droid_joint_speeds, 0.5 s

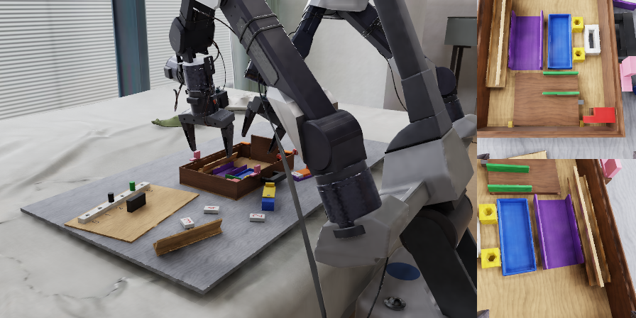R joints 43 119 -75 4 -18 -49, 359 -44 95, 31 21 -93, 94 -20 27, 94. L joints -24 109 -81 35 -2 70, 347 167 129, -2 -21 -98, -100 1 2, 94. Camera -256 941 436, 54 -78 -32, -82 -57 0

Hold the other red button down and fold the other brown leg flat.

[0.00, -0.10, 0.09, 0.12, -0.04, 0.16, 0.00, 0.00, 0.00, 0.00, 0.00, 0.00, 0.00, 0.00]
